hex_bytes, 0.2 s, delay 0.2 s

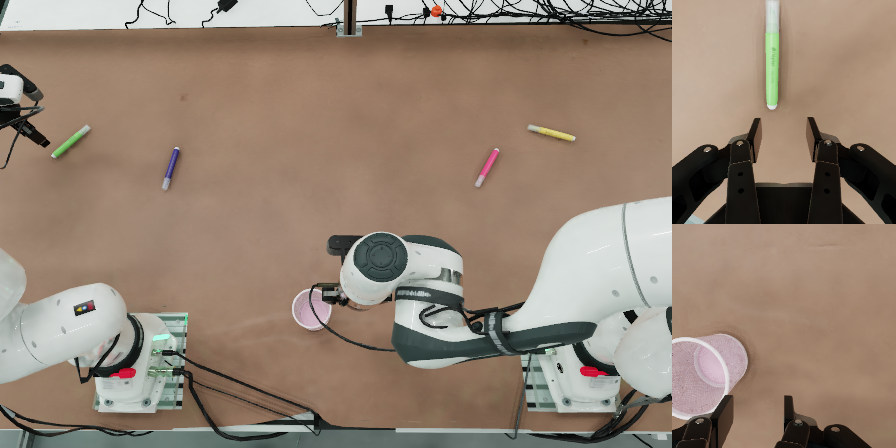R 22 868 125, -9 100 -1, 100 9 0, 40. L -820 941 574, -1 100 -2, 79 0 -61, 45. Camera 1044, -1 95 33, 100 1 0

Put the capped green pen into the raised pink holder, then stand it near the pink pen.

7B17B582A8008008008B57E17DB8277FE8048097CB
